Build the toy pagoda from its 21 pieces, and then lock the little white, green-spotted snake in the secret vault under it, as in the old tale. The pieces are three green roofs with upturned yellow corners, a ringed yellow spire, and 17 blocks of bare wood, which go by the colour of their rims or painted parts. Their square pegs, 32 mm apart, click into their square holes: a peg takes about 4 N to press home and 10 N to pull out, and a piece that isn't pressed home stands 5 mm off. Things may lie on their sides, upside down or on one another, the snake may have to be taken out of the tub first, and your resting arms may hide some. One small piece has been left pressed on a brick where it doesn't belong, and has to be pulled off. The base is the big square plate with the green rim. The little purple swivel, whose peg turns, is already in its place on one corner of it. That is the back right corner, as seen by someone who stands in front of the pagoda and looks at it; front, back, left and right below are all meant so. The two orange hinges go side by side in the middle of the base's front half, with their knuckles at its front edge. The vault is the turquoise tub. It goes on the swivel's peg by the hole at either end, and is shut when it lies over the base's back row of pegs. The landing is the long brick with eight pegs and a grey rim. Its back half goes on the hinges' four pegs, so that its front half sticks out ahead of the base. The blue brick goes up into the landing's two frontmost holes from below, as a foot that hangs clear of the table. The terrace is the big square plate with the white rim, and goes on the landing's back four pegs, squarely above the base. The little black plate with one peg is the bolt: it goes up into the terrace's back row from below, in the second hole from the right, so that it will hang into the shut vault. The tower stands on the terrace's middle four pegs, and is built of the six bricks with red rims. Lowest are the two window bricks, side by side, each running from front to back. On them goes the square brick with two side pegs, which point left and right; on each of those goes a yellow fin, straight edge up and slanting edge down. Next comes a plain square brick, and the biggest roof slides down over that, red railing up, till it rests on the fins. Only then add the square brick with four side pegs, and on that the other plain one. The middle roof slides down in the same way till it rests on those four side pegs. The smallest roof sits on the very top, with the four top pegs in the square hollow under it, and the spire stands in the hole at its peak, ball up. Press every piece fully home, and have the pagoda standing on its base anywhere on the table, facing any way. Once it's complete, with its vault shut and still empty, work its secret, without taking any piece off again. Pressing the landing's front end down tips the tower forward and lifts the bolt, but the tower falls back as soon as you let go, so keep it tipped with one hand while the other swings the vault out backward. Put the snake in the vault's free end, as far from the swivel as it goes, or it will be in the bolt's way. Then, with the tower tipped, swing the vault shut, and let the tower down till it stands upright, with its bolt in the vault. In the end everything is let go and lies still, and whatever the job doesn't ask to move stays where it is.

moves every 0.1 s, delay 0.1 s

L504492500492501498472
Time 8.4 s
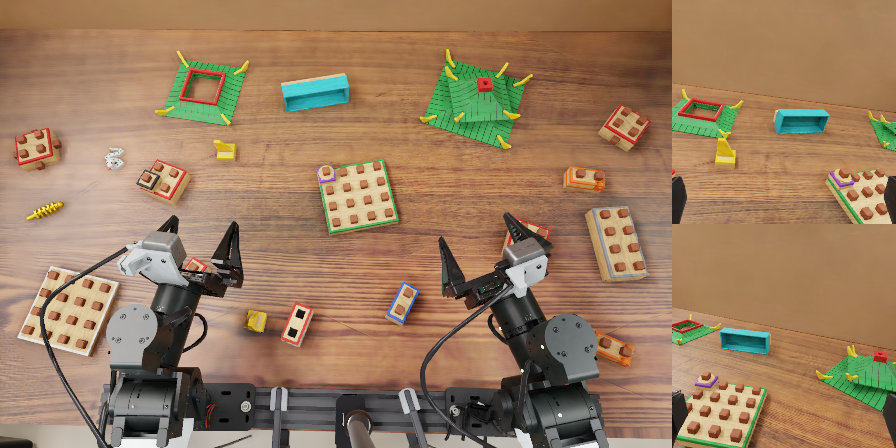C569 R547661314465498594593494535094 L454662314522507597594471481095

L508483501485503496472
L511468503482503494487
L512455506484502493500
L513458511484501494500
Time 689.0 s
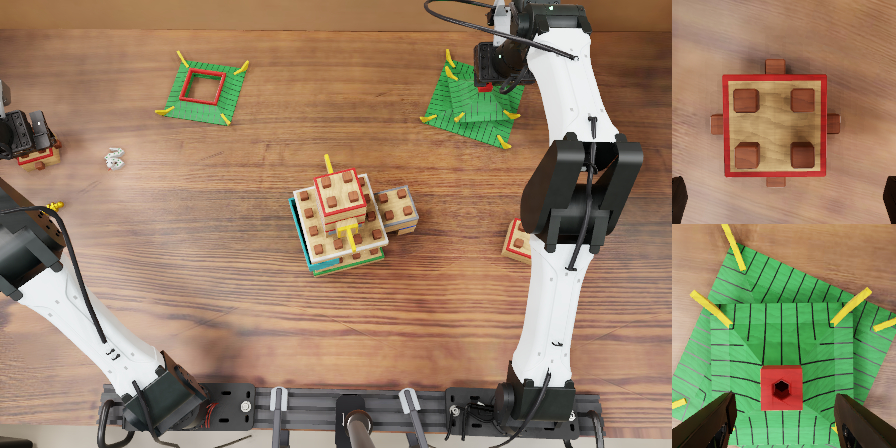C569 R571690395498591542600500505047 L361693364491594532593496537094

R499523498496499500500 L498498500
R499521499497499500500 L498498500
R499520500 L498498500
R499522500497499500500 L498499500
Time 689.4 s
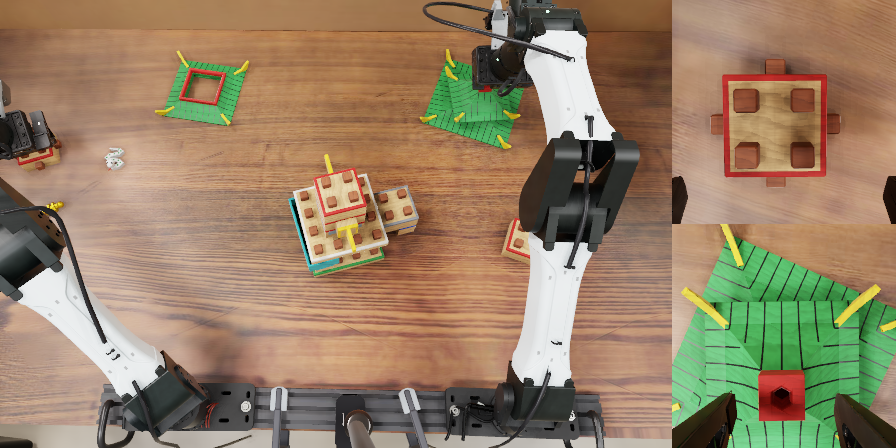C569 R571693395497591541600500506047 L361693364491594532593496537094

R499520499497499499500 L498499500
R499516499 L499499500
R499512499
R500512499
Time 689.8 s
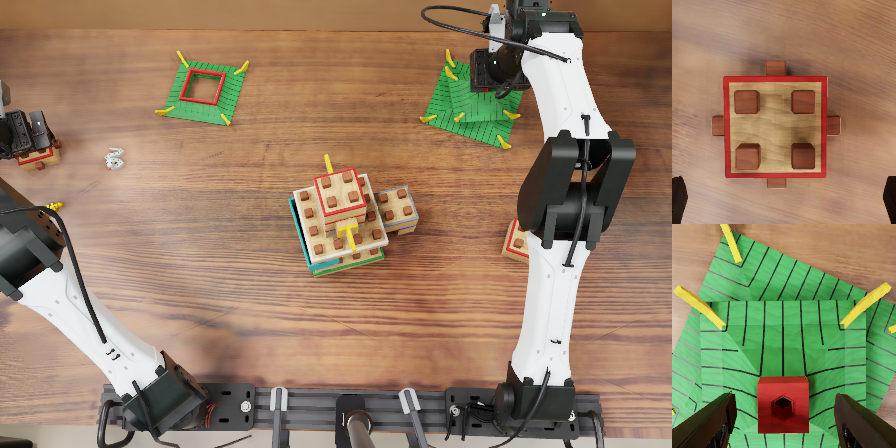C569 R571696395497592540600501506047 L361693365491594532593496537094

R501512499
R501512498
R501512498
R501512498
R501512497
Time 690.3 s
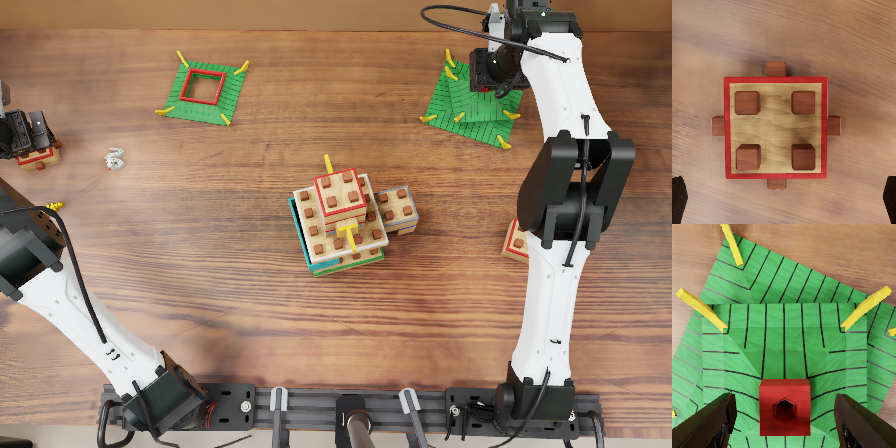C569 R571695396497591541600500506047 L361693365491594532593496537094

R501512497
R501512497
R501512497
R501512497
R501512497
R501512497
R501512497
R501511497
R501508498
R501505498
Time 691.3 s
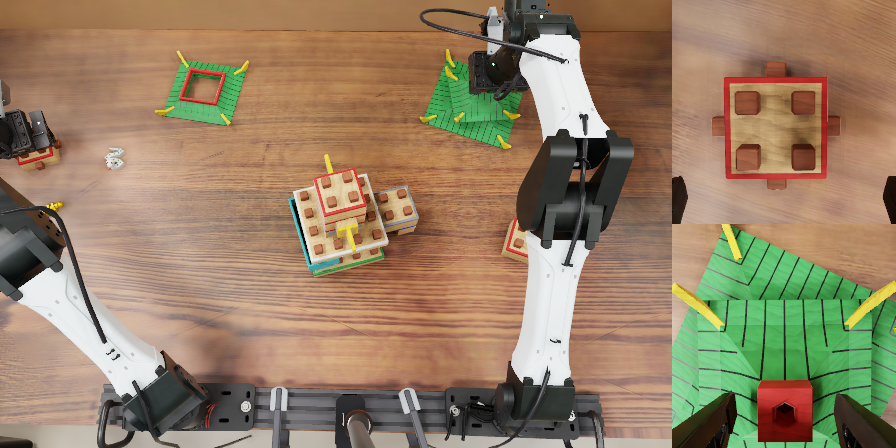C569 R571697395497592539600500506047 L361693365491594532593496537094

R501504499
R501504499
R501504499
R501504499
R501504499
R501504499
R500504498499500500460
R500504498499500500460
R501503498499500500476
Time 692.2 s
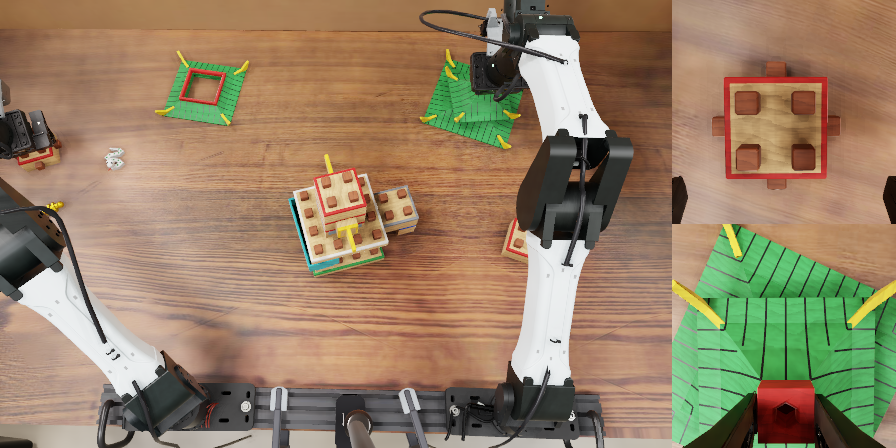C569 R571698395497592539600501507024 L361693365491594532593496537094

R500504498499500500476
R501503498499500500476
R501504498
R501504498
R501503498
R501503498
R501504498
R501503498
R501504498
R501503498
R501504498
R501504498
R501503498
R501504498
R501503498
R501503498
R501490498
R502477498
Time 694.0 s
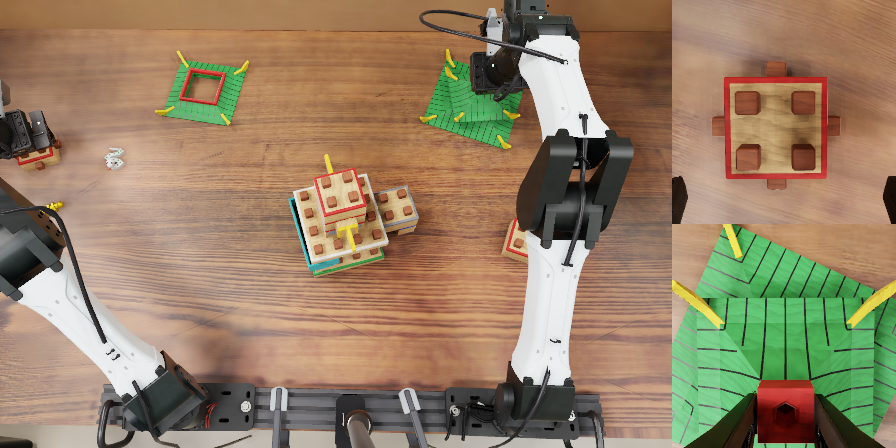C569 R570698395497592539600501507024 L361693365491594532593496537094

R515472495
R527470496504501500490
R532470494504501500490
R542468487504502500490
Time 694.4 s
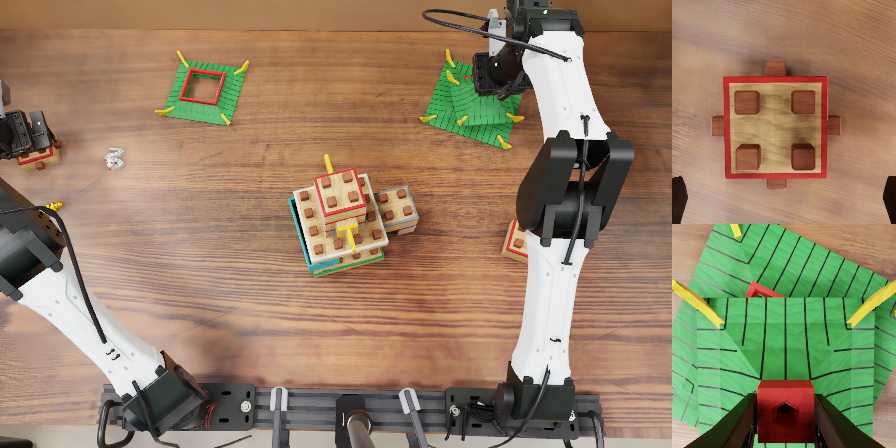C569 R572697392496594534600501508024 L361693365491594532593496537094

R547465482505503500490
R548464480506503499490
R545464479507502499490
R540465477507501500490
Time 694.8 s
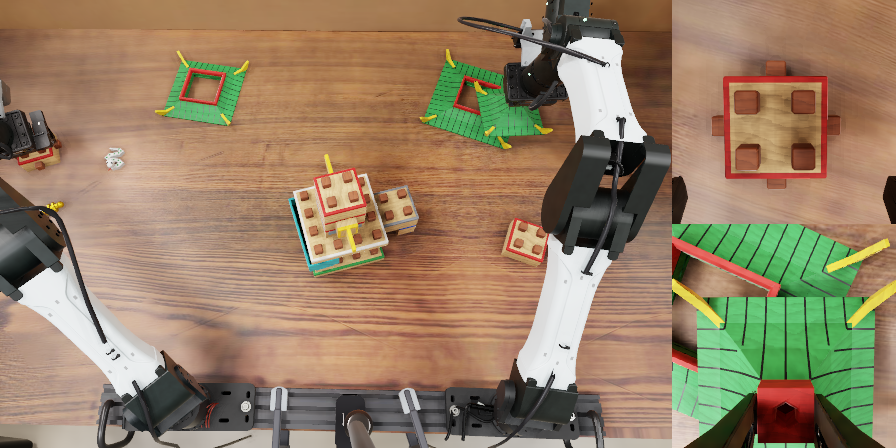C569 R585696385498595532600501504024 L361694365491594532593496537094

R536466475507500500490
R535468473507500500490
R534470471507501500490
R532471470507501500490
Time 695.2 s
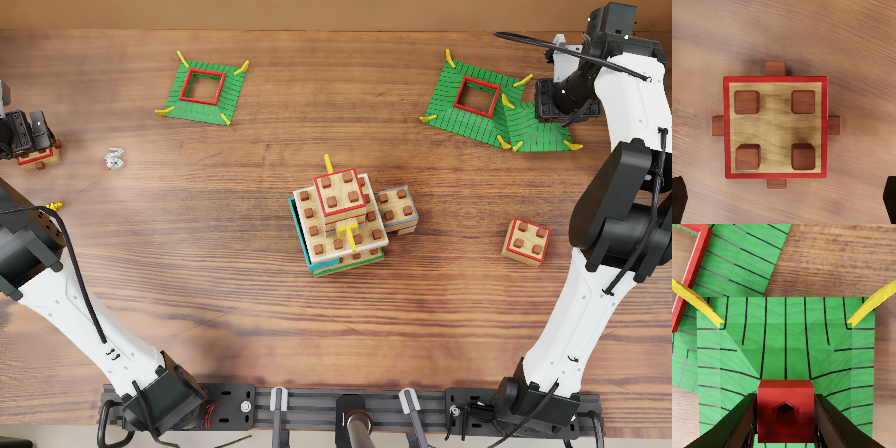C569 R596695375498595532600501503024 L361694365491594532593496537094

R530473468507501500490
R528475466507500500490
R526476465507500500490
R522481468507500500490
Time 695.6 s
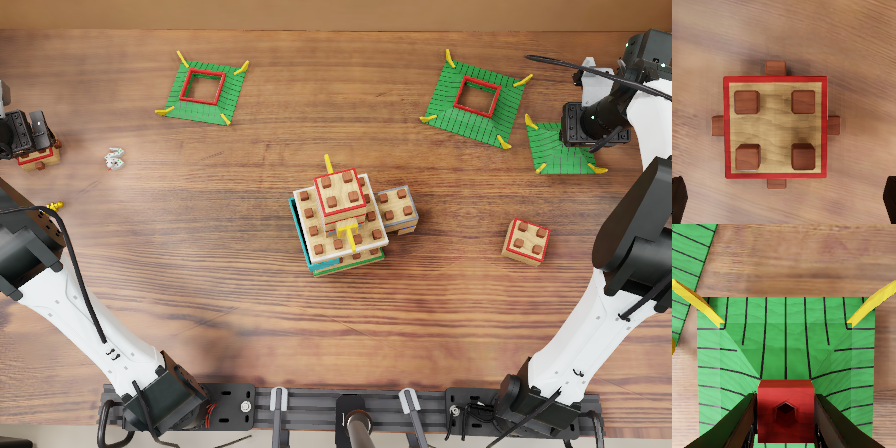C569 R605695363498594533600501501024 L361694365491594532593496537094

R518485474507500499490
R513487478506500499490
R511487482506500500490
R509482490506500500490
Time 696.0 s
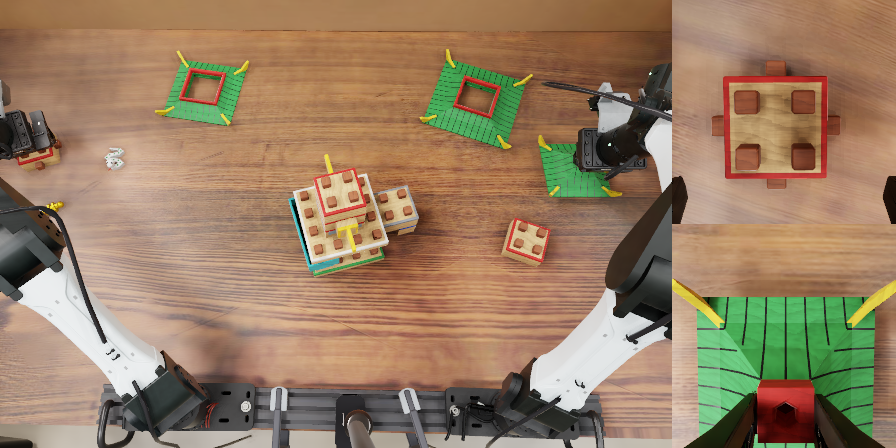C569 R609697353499594533600501500024 L361694365491594532593496537094

R507483497507500499490
R505485501507500499490
R504488501506500500490
R504488501506501500490
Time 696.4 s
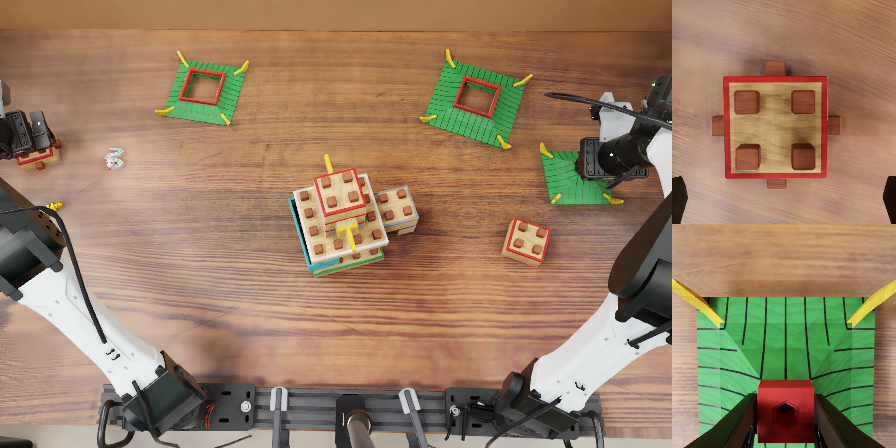C569 R610699351499594534600501501024 L361694365491594532593496537094

R505489502506501500490
R505491500505501500490
R505492500504501500490
R505491500504501500490
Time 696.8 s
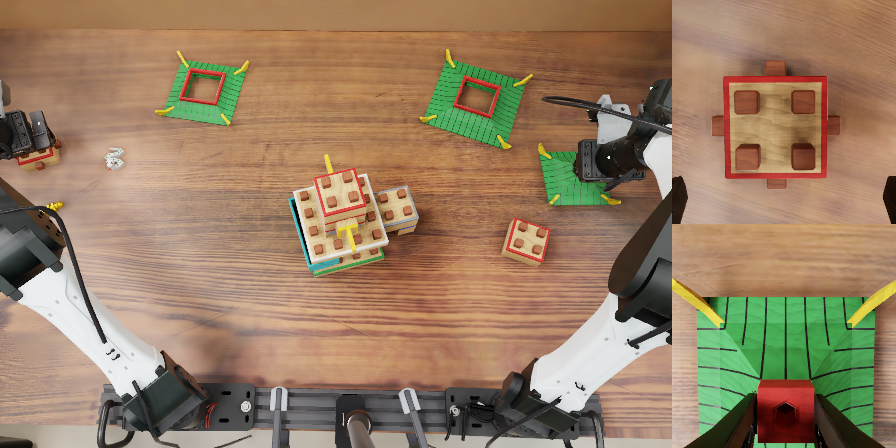C569 R610701352499593536600501501024 L361694365491594532593496537094

R505490500504501500490
R505489500504502500490
R505488500503502500490
R506487500504502500490
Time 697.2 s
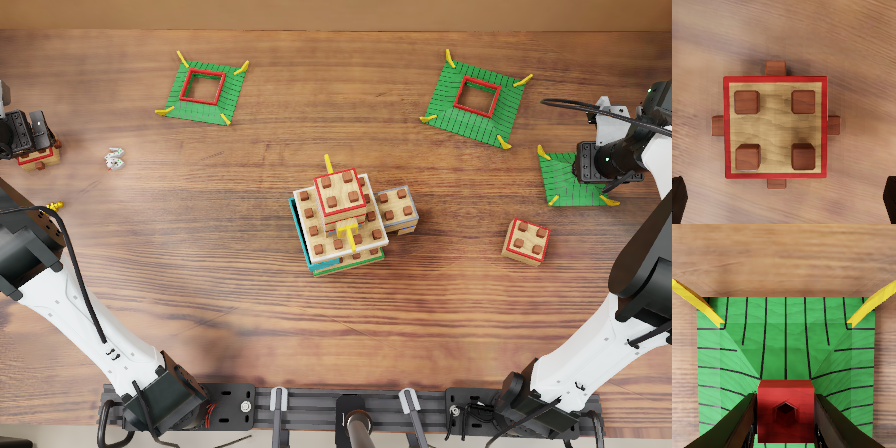C569 R610701351499593536600501501024 L361694365491594532593496537094

R506487501504502500490
R506487501504502500490
R506487501504502500490
R506487500504502500490
R505487500503502500490
R504488500503501500490
R503488501503501500490
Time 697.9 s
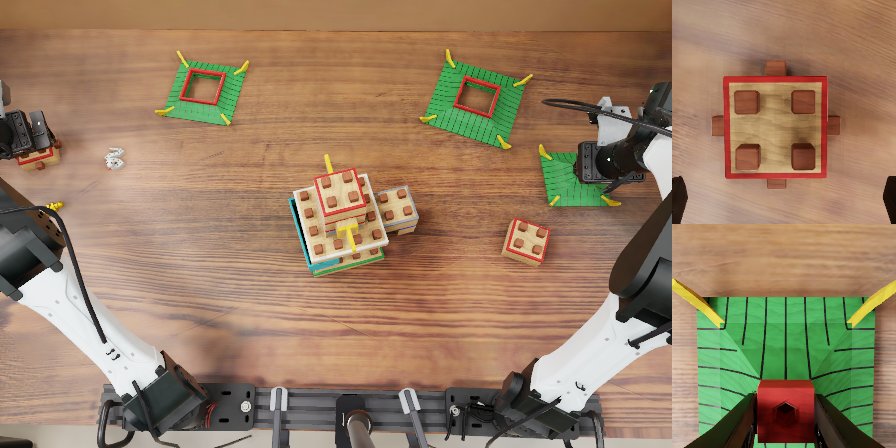C569 R611701351499593536600501501024 L361694365491594532593496537094

R503487501503501500490
R503488501503501500490
R503487501503501500490
R503487501503501500490
R503487501503501500490
R503487501503501500490
R503487501503501500490
R503488501503501500490
R503488502503501500490
R502491502
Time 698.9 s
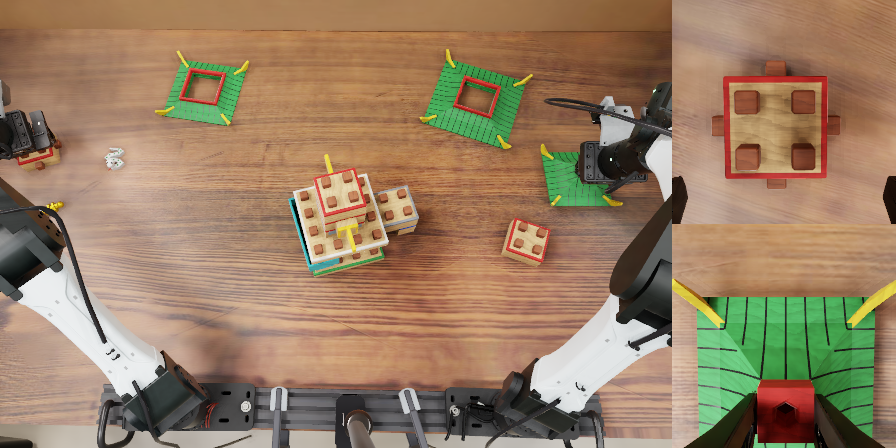C569 R611700351499593537600501500024 L361693365491594532593496537094

R501493502
R501494502
R501494502
R501494502
R501497502
R501500502
R501501502
R501504501
R500508500
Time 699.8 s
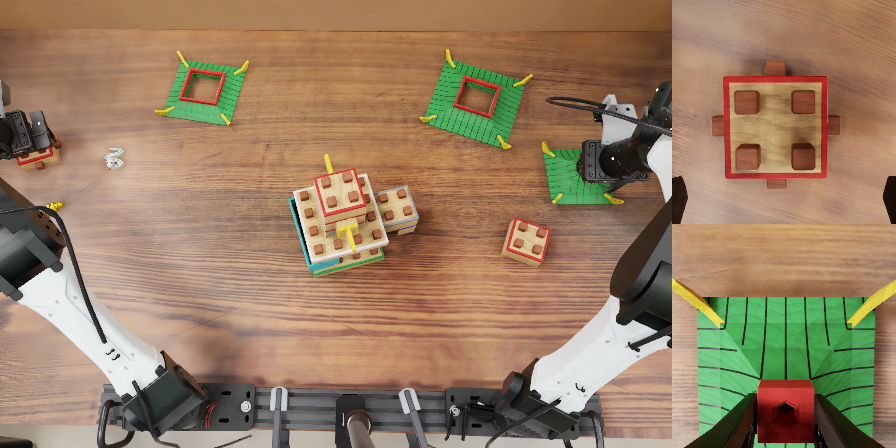C569 R612700352499592538600501500024 L361693365491594532593496537094

R500509498
R499511497
R499513498
R499512498
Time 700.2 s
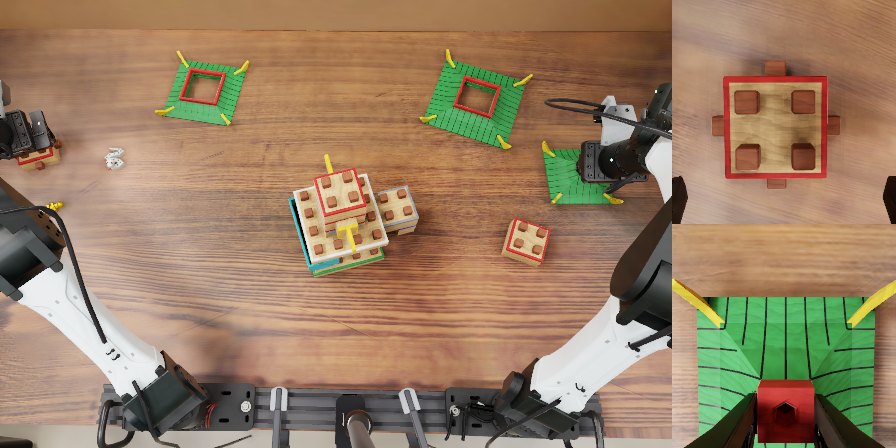C569 R612701352500592539600500500024 L361693365491594532593496537094

R499514497
R499516497
R499517497
R499518497
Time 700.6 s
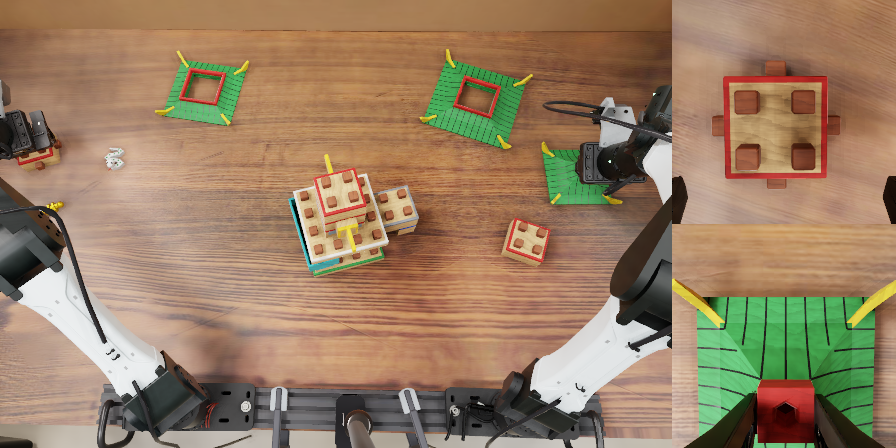C569 R612701353500591540600499500024 L361693365491594532593496537094

R499520496
R498521495497500502490
R498523495497500502490
R498525495497500502490
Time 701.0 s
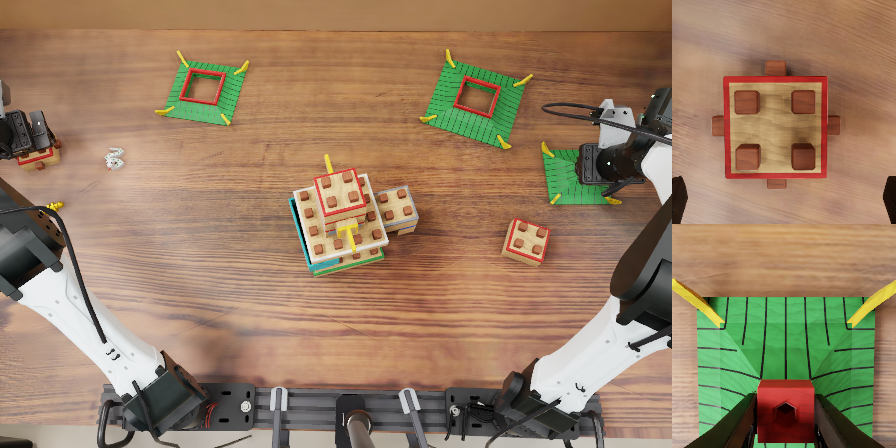C569 R612702353501591542600499500024 L361693365491594532593496537094

R498524495496500502490
R498523494495500502490
R497523495495500502490
R497523495495500502490
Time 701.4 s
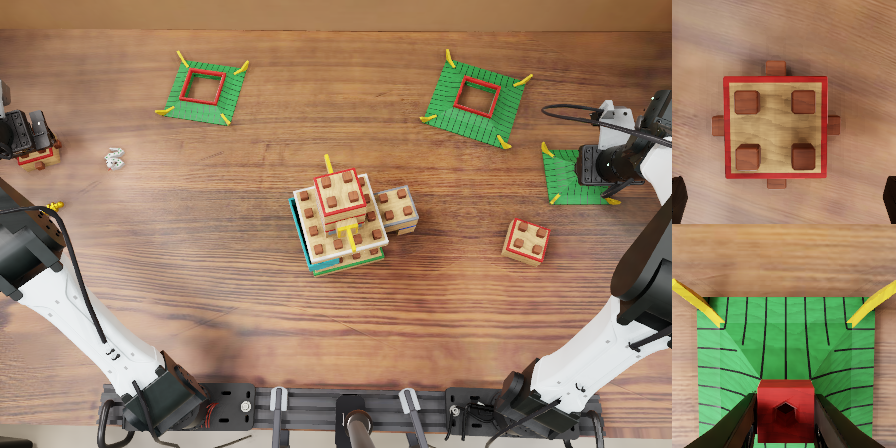C569 R612703353501590543600499500024 L361693365491594532593496537094

R497523495495500502490
R498523495495500502490
R498523495495500502490
R500500500500500500490
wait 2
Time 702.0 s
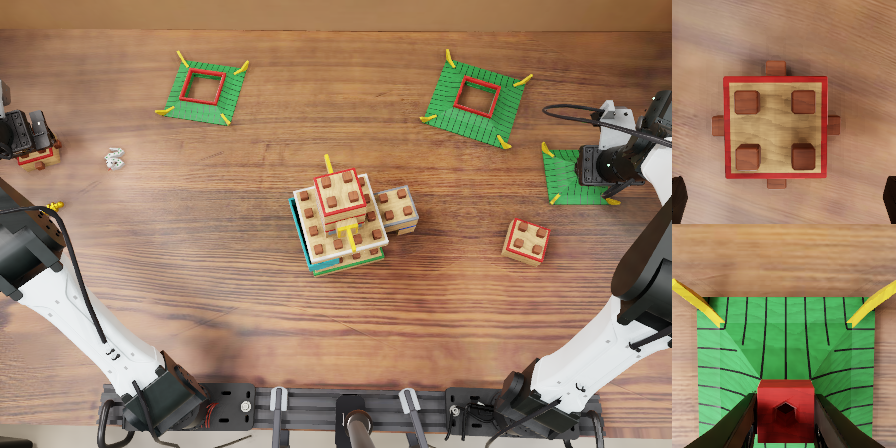C569 R612703353500590543600500500024 L361693365491594532593496537094

hold
R500501500500500500518
R500501500500500500518
R500501500500500500515
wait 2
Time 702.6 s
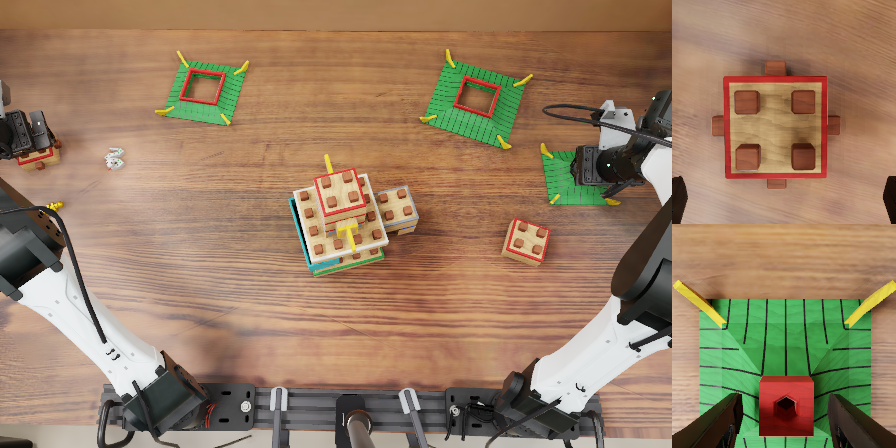C569 R612703353500590543600500500040 L361693365491594532593496537094

hold
R502493499501500499500
R503485498
R503473492
R503459488
R495456507505503497500
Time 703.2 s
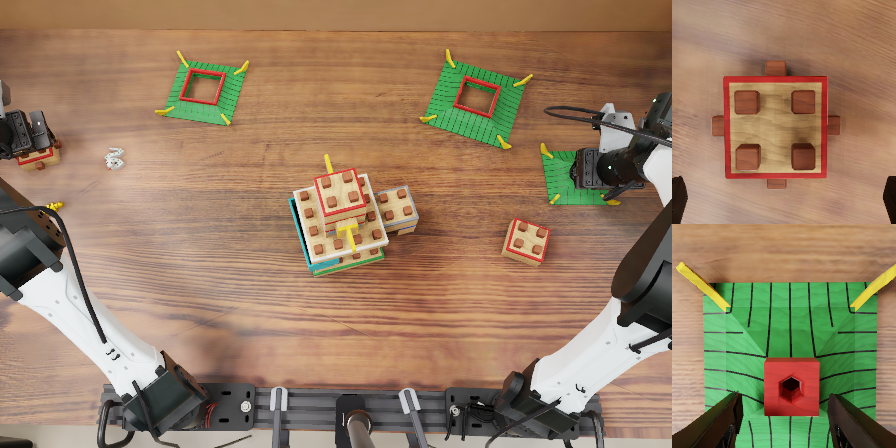C569 R612702350499592540600501499041 L361693365491594532593496537094

R486462525505506496500
R479473534503508497500
R471483535501509498500
R472493534500511499500
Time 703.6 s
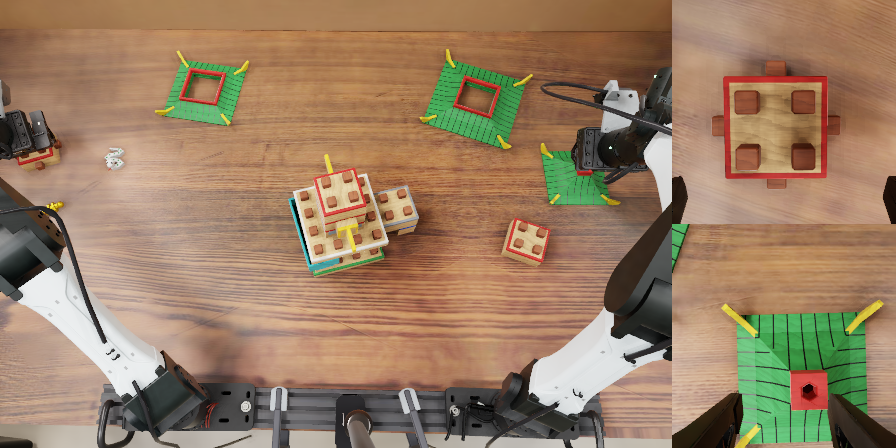C569 R607691356503590544600499497041 L361693365491594532593496537094

R472501532498513499500
R481503523498511499500
R480501523499511499540
R477499524500511498540
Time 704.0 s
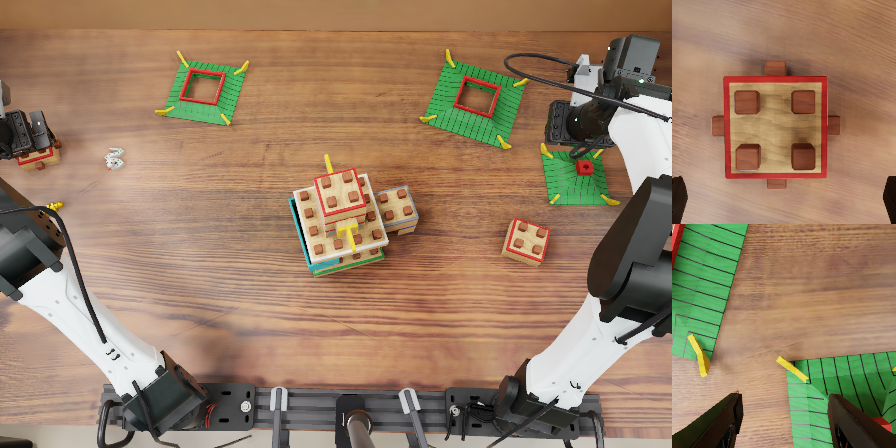C569 R598690365505590543599500489051 L361693365491594532593496537094

R469498528501511498532
R474500521501509499514
R475500520501510499507
R474500521502511498500
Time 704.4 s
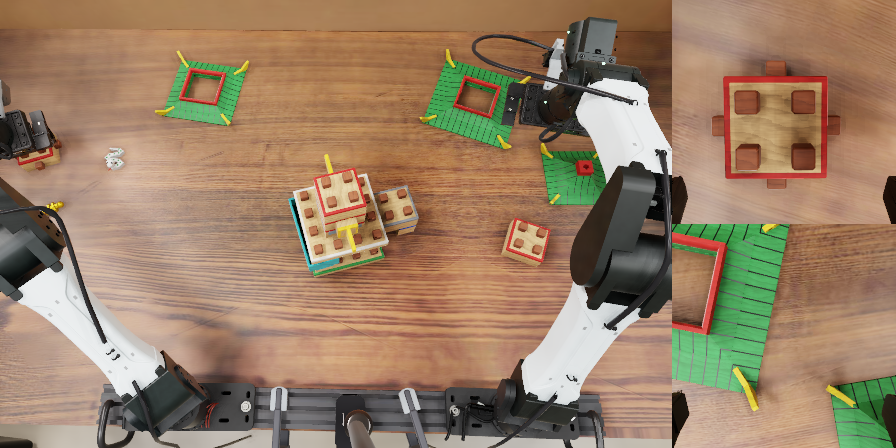C569 R589690373508590544598500482093 L361693365491594532593496537094

R466500524502511498500
R472500518502509498500
R475500516502509498500
R478499515503509498500
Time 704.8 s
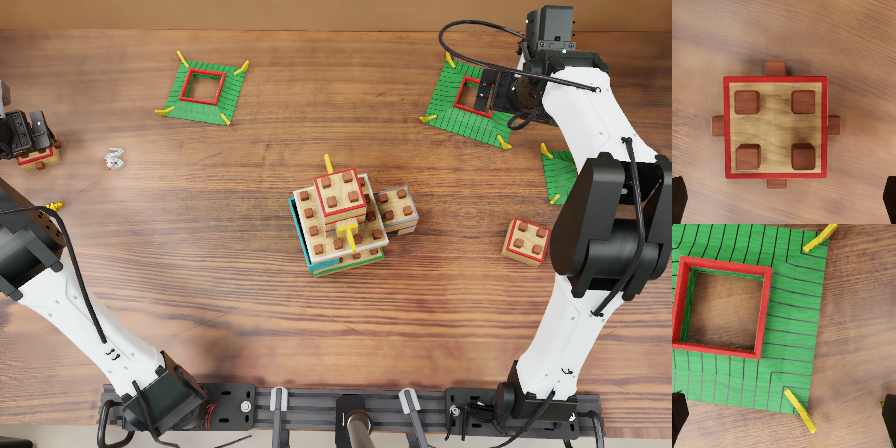C569 R579690379511589545597500476094 L361693365491594532593496537094

R475500515503509498500
R476501513502507499500
R482501511502507499500
R491504511502506498500
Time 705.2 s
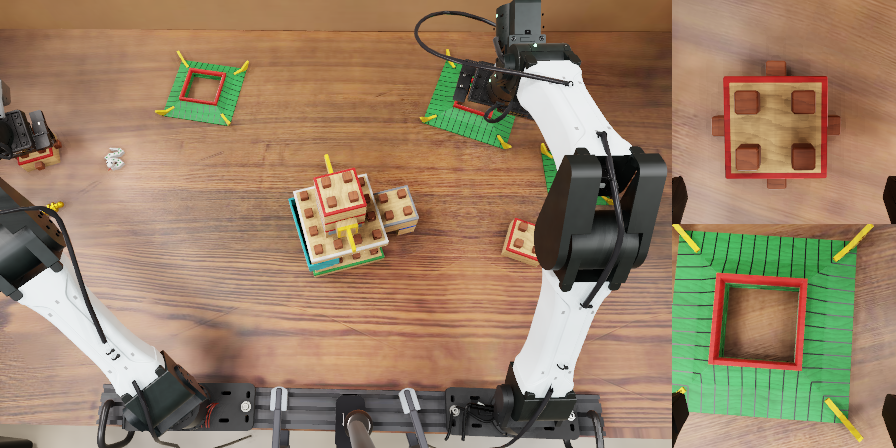C569 R571690383514588546595501470094 L361693365491594532593496537094

R495506511501504498500
R497508511501503498500
R496507512501502498500
R496505512501502497500
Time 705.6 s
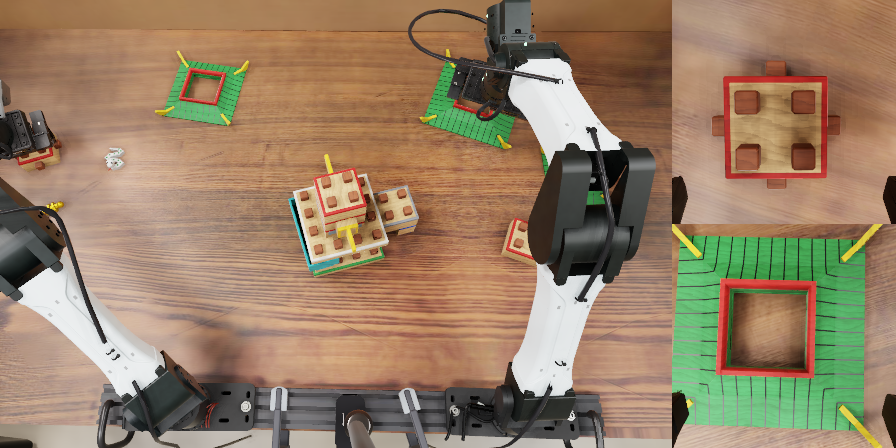C569 R570692384515588546594501467094 L361693365491594532593496537094

R495504512502502497500
R495505511502502498500
R495504509
R496502508
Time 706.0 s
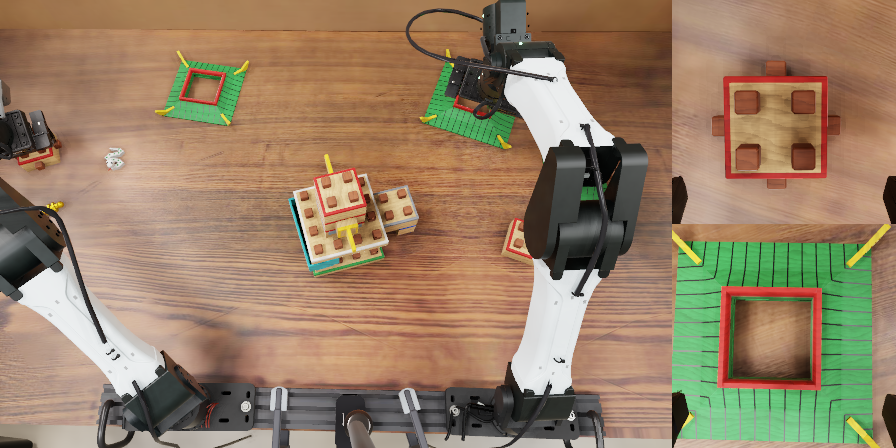C569 R570694386516587546594501466094 L361693365491594532593496537094

R496500507
R496500507
R496500506
R496500506
